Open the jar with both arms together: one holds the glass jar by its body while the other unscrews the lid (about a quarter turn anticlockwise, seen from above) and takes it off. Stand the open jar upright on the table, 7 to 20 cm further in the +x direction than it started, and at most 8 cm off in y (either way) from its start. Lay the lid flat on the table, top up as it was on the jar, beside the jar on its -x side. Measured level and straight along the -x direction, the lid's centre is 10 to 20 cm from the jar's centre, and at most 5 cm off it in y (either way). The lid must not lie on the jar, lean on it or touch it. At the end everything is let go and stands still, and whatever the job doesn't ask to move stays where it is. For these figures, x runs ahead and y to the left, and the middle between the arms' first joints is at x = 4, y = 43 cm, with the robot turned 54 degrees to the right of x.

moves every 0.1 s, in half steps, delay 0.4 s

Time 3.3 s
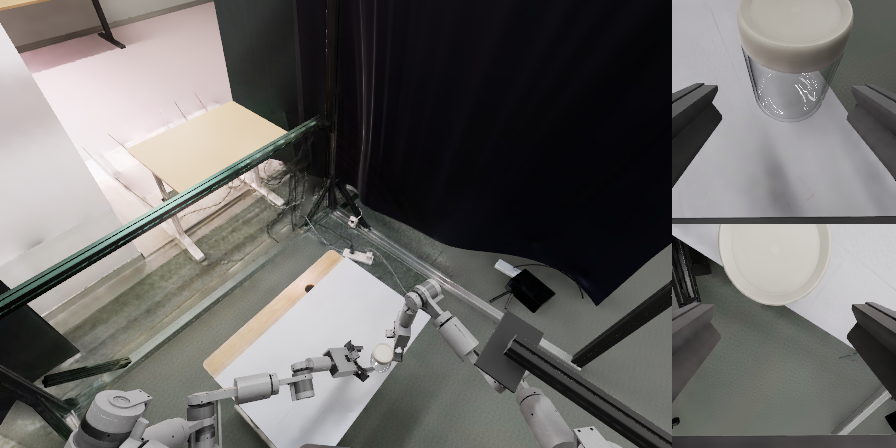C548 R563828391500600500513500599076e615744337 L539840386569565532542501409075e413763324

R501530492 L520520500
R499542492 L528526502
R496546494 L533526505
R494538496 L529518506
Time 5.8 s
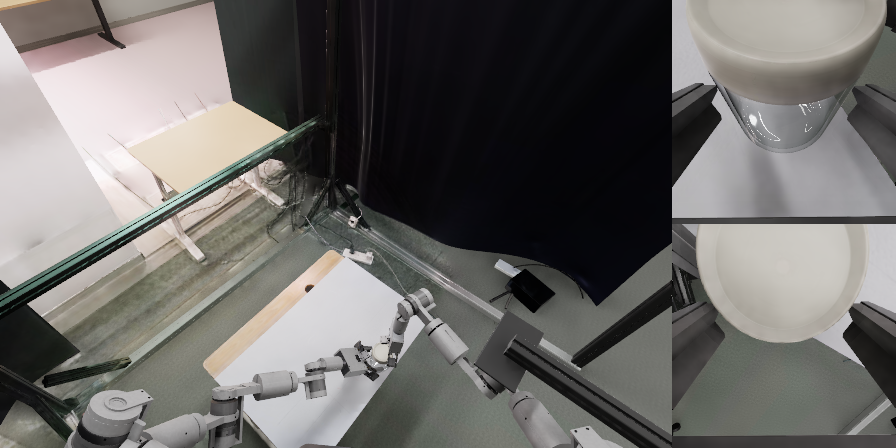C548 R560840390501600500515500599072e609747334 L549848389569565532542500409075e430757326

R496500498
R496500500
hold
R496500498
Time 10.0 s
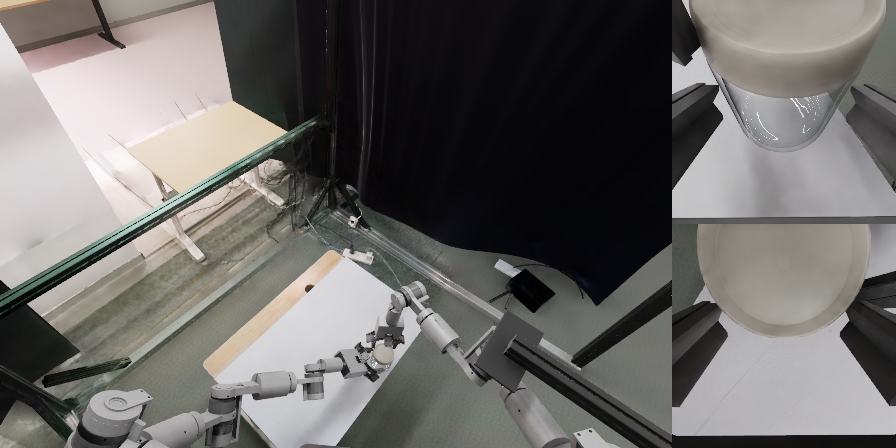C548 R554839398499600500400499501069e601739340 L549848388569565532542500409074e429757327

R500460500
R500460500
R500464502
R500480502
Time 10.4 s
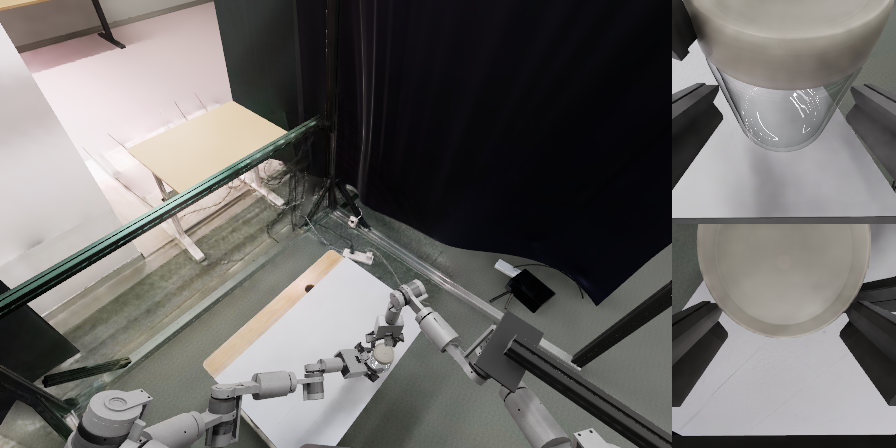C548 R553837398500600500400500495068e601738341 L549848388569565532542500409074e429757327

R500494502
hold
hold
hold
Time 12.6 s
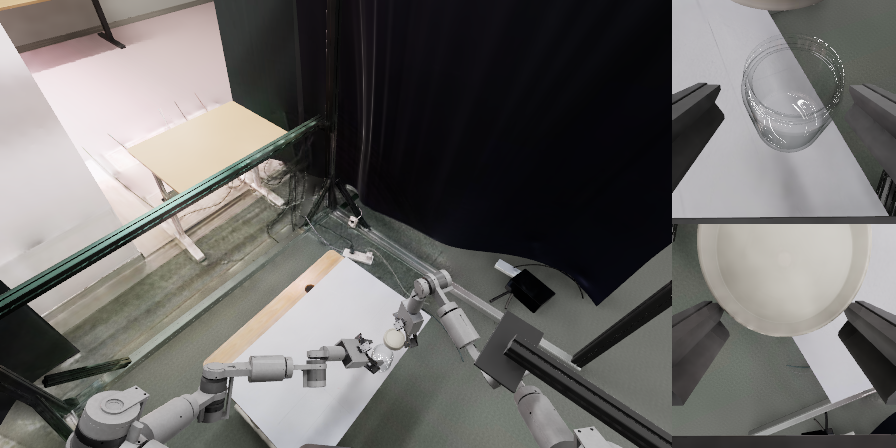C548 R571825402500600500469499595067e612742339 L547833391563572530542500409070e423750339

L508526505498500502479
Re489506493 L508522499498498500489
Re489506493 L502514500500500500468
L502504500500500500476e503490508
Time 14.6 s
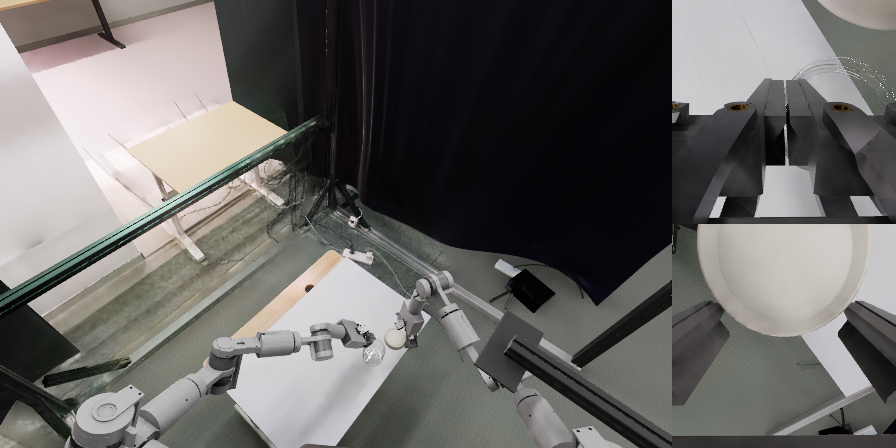C548 R571825401500600500476499597067e611743337 L541832405557577527542501409001e427738350

R470504480e473512484 L443506539
R470506480 L452508532
R471508482 L469512520
R473510482 L483514511
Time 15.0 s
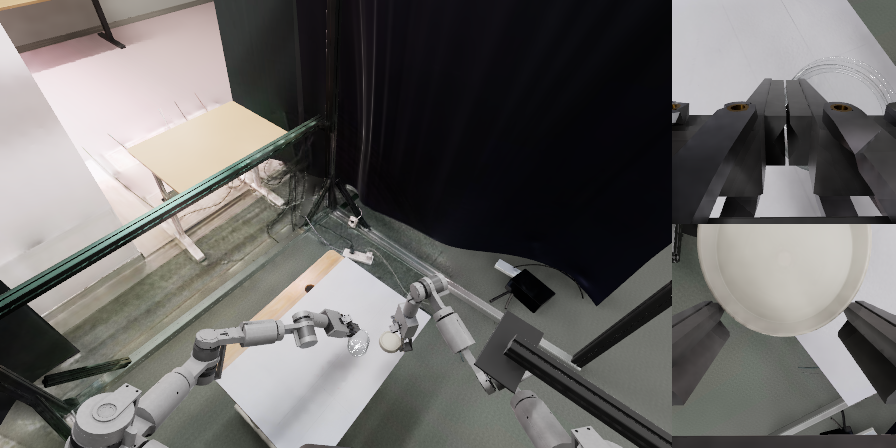C548 R566825398500600501476499597067e608745336 L526832415557578527542501409001e415737355

R479514486 L492512505
R487518491 L498510500
R494510496 L502504498
hold
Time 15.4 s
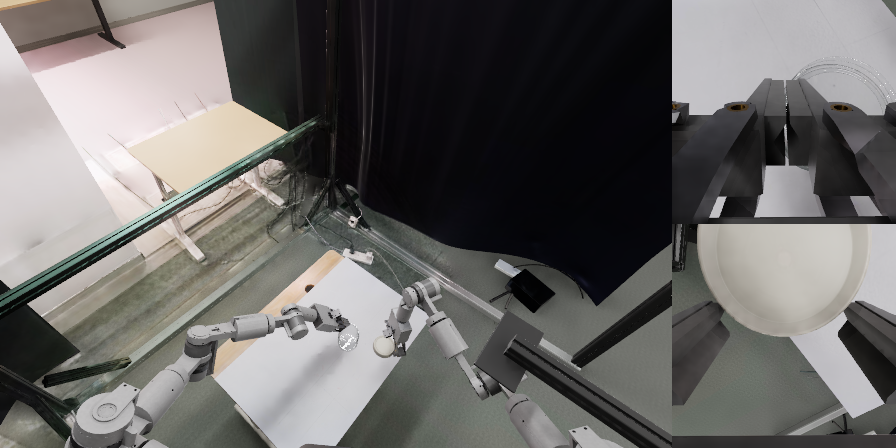C548 R560827393500600500476500597067e604747333 L518834420557577527541501409001e410736357

hold
hold
R500522500 L500500500500500500540
R500542500 L500500500500500500540
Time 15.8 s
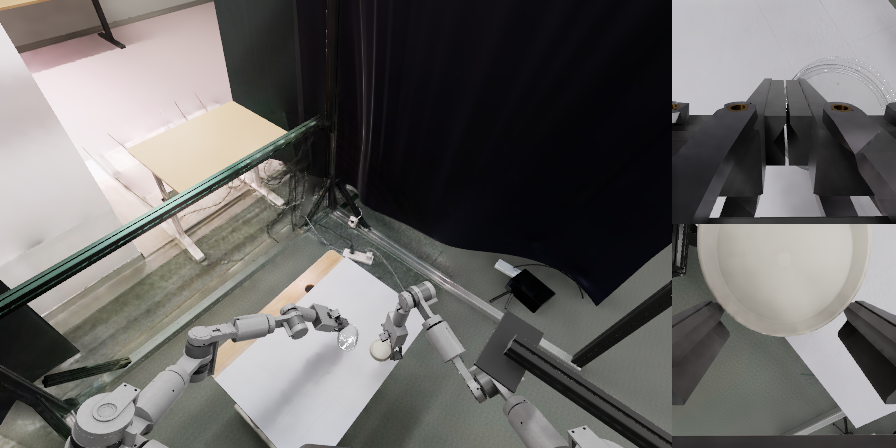C548 R557829392500600500476500597067e602748332 L517835421558577527542500409001e411736357

R502570498 L498496500500500500540
R500592498 L498490498500500500540
R500600498 L492474497500500500533
R498598500 L488462495500500500521
R498574500 L471446492502502502507
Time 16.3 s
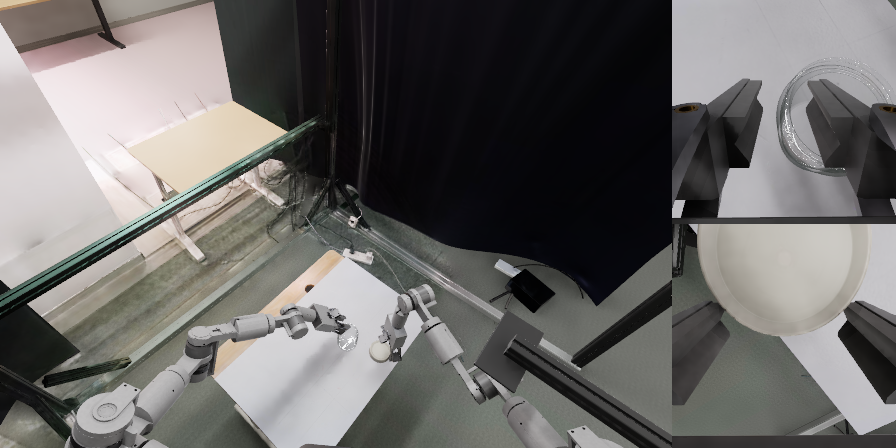C548 R557836392499600500476500597067e601748331 L518835421558577527542500409035e410736357

R496548500 L459434485
R498530498 L442436480
R498518500 L432438473
R500510502500498500506 L438456479
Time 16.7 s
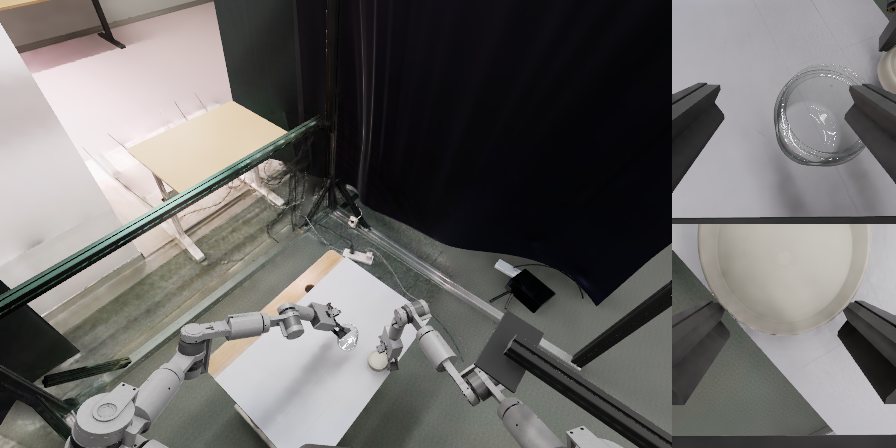C548 R558856391500600500476500597066e597748330 L516829419558577527542499409073e404735358

R500508500 L448470482
R498504502 L473486492e469504490
R498502502 L490498499e491508493
hold
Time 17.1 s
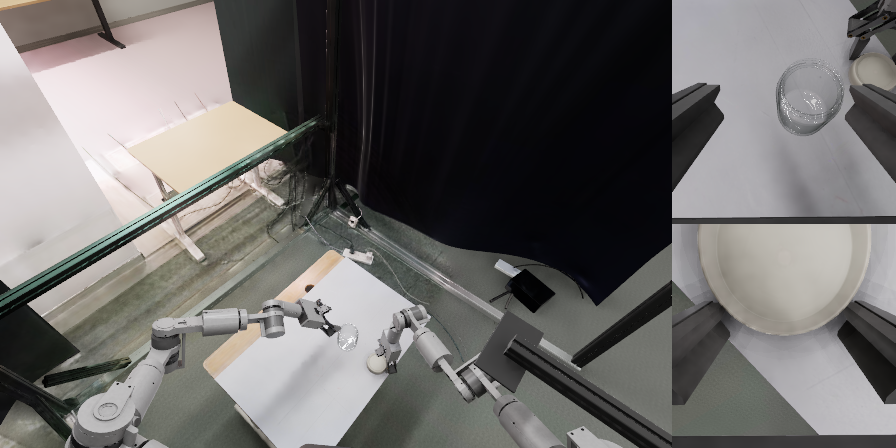C548 R558862392500600500476500597066e593746331 L505815414558577527541500409073e387731360

hold
R500502500500500500514
R500504500500500500508
R504506502500500500507
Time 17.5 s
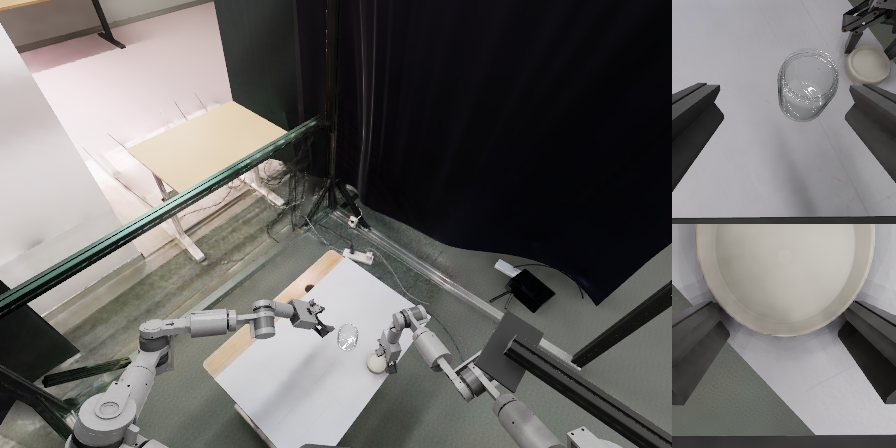C548 R558863392500600500475500597067e592745332 L500812412558577527542500409073e380731359

R508506501
R510504503
R512504503
R514498505
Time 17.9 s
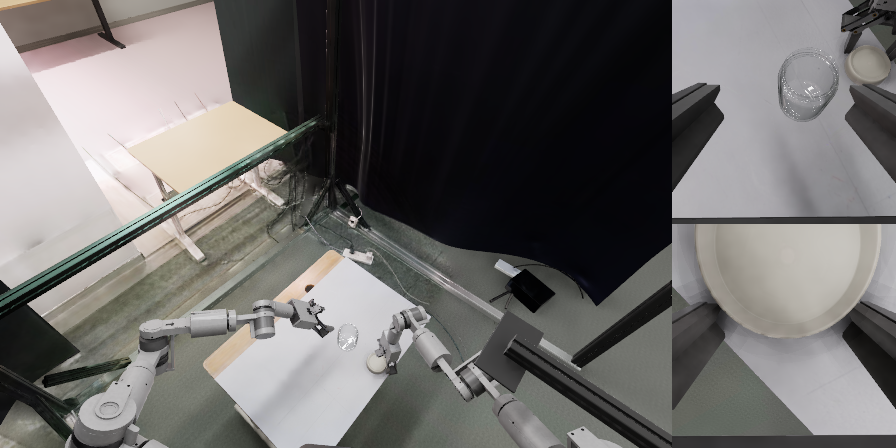C548 R558864391500600500475500597072e592745332 L500812412558577527542501409073e380731359

R516492505
R518464505
R520438504
R524414504
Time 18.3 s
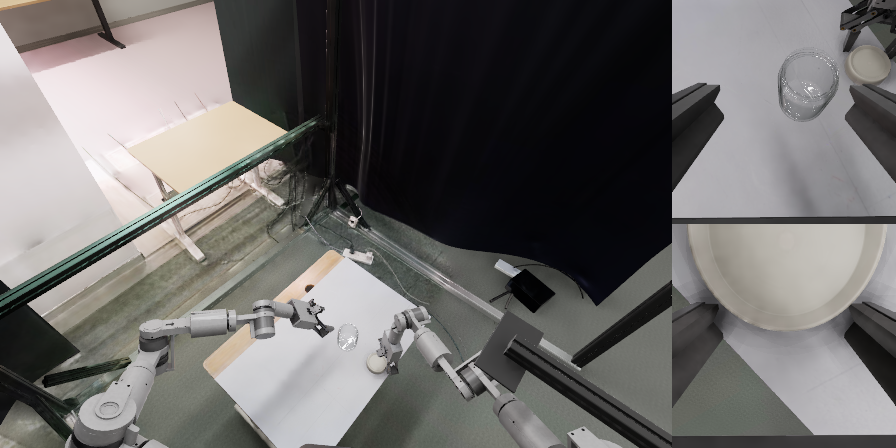C548 R559864392500600500475500597073e593745332 L500812412558577527542501409073e380731359

R522396502
R518408503
R514426503
R508460501
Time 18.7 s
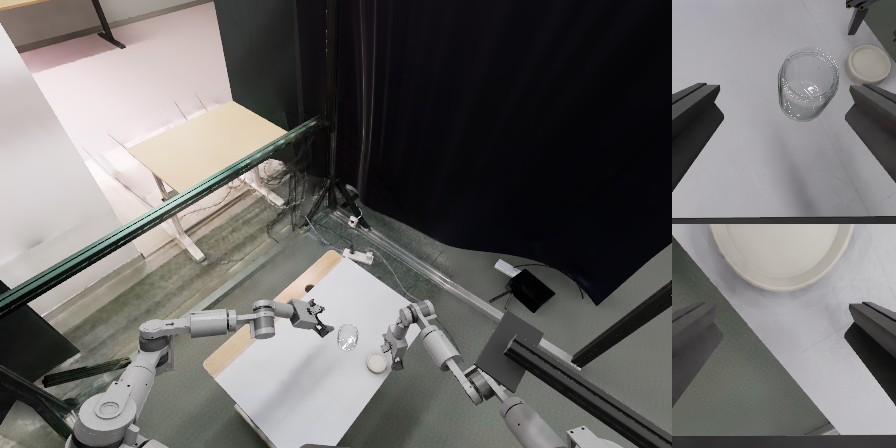C548 R563854393500600500475500597073e600749331 L500812412558577527542501409073e380731359

R502490502
hold
hold
hold
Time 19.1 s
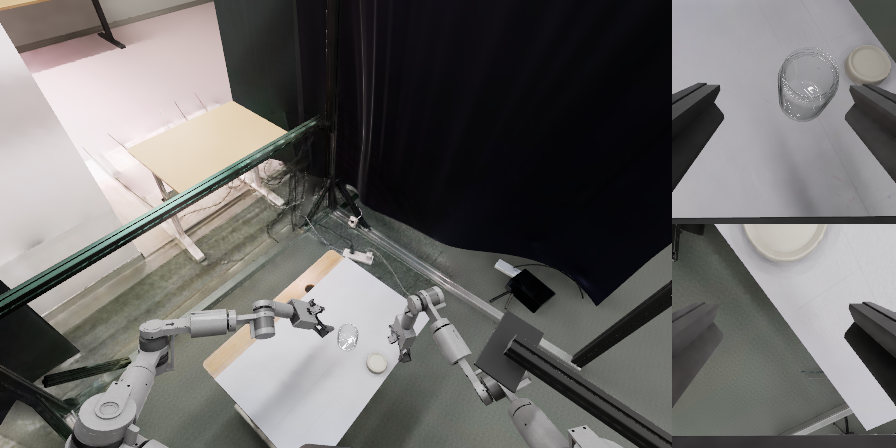C548 R566837394500600500475500597073e607750331 L500812412558577527542501409073e380731359

hold
hold
hold
hold
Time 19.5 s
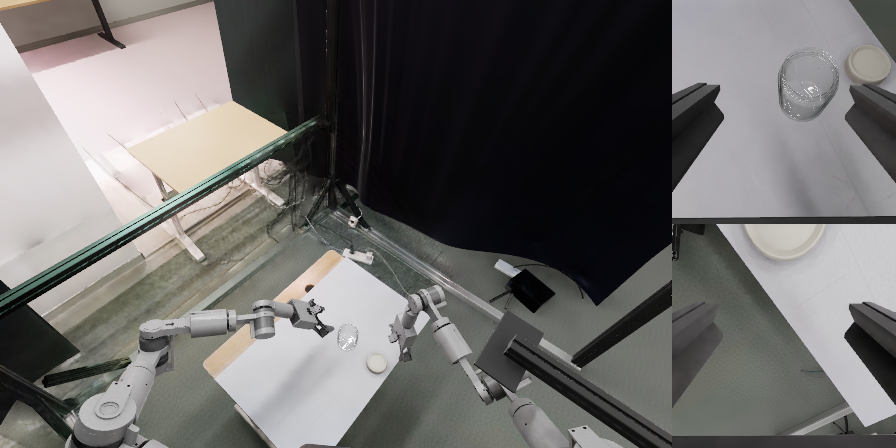C548 R567836394500600500475500597073e607749331 L500812412558577527542501409073e380731359

hold
hold
hold
hold
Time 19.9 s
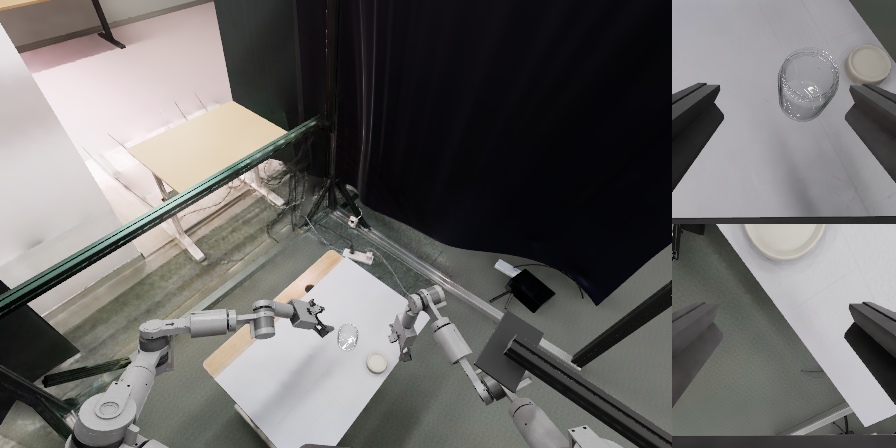C548 R567836394500600500475500597073e607749331 L500812412558577527542501409073e380731359

hold
hold
hold
hold
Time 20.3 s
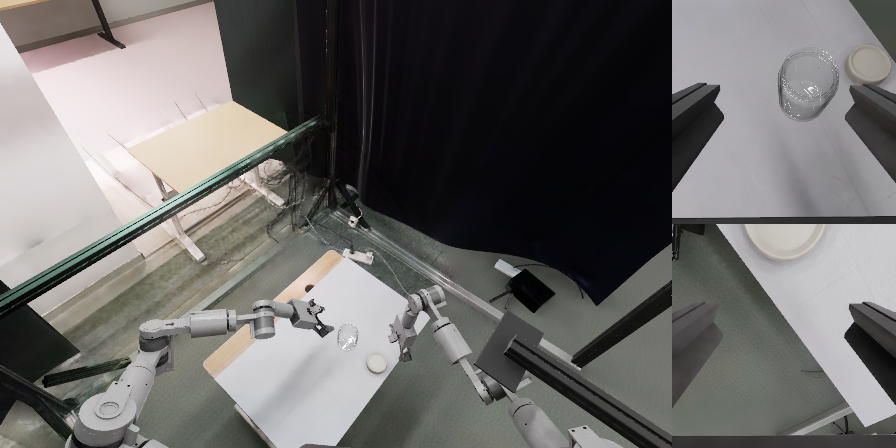C548 R567836394500600500475500597073e607749331 L500812412558577527542501409073e380731359

done
